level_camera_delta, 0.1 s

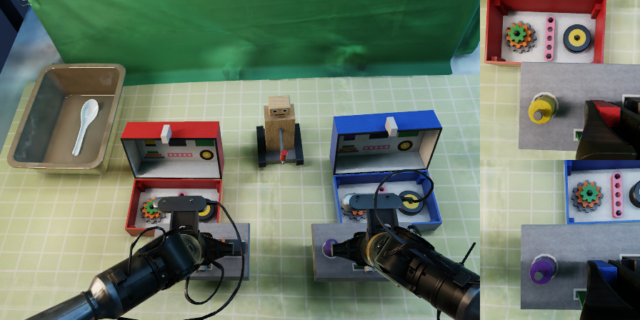R 168 733 226, 2 93 36, 100 -1 -2, 18. L -141 734 234, -1 93 36, 100 2 -2, 18. Camera 851, -7 87 49, 100 8 0

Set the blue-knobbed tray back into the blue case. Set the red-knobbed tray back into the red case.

R518480537502498501482 L481479535502502498482
